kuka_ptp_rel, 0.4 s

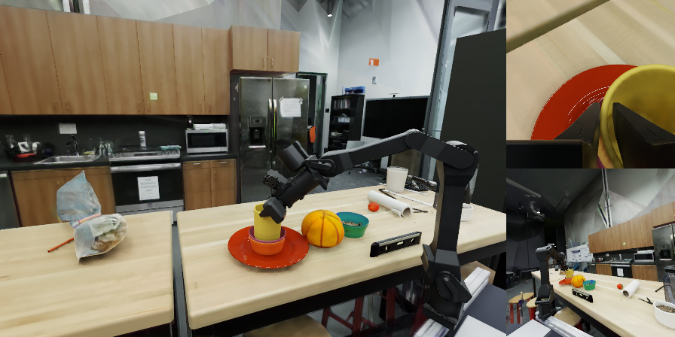R joints 28 93 70 -20 -3 -5, 400 225 144, 62 40 -67, 56 -83 3, 7. Camera -121 651 444, 78 -58 -24, -60 -80 0

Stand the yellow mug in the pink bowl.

PTP_REL {A1 0.21, A2 -0.05, A3 -3.02, A4 2.92, A5 0.16, A6 0.19}
GRIP(0.0)
